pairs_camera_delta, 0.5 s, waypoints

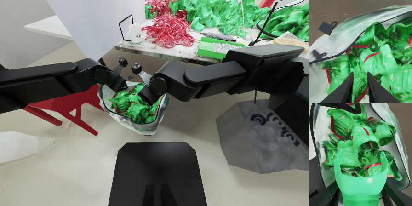R -29 -35 384, -38 22 90, 57 -71 41, 60. L -158 -86 454, 26 14 95, 79 53 -30, 21. Base. Camera 290, 1 -51 -86

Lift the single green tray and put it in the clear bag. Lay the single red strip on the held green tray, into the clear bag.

R: position x=-30 y=-2 z=+28 rotation rx=-0.4 ry=-0.8 rz=-0.7 grip=-41 | L: position x=-26 y=-22 z=-43 rotation rx=-0.5 ry=+0.3 rz=-0.3 grip=+1 | base forward=+0 left=+0 turn_left=-0.1
